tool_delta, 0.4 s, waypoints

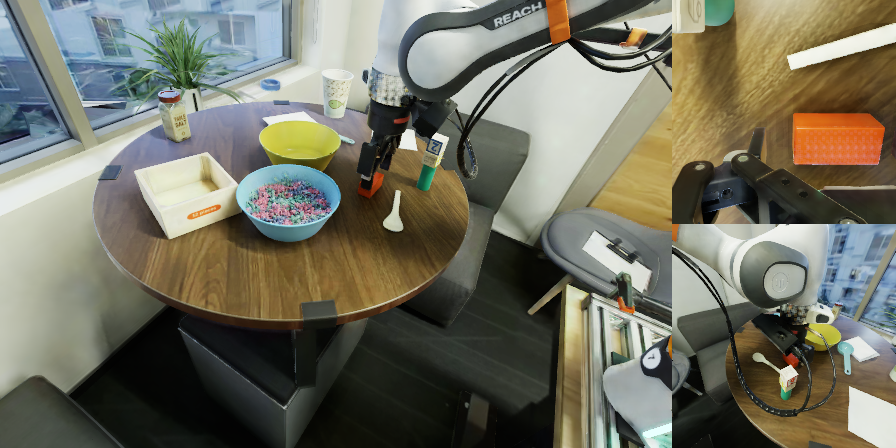R 118 368 569, 0 100 0, -50 0 -87, 88. Camera 394, 6 66 75, 100 -10 0

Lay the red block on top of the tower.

R494506507500501502499
